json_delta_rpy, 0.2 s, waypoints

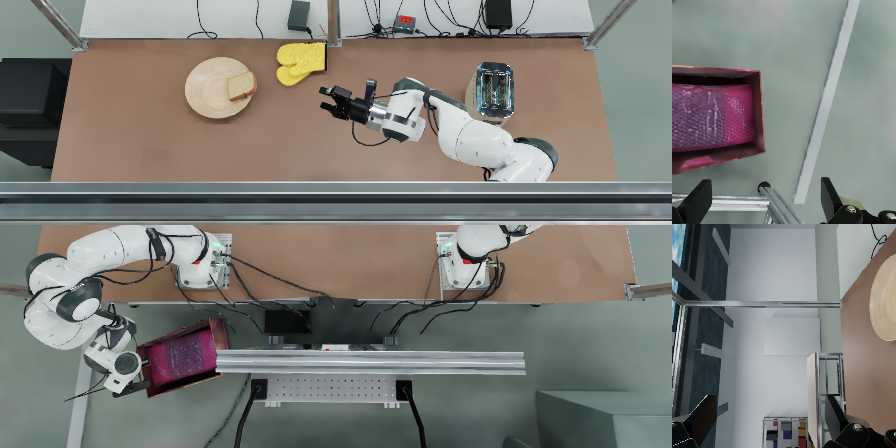R 431 41 1171, 36 93 0, 0 0 -100, 89. L -454 810 663, -13 42 -90, -27 86 44, 89. Camera -307 -9 2358, 25 0 -97, 0 -100 0

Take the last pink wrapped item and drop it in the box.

{"done": true}
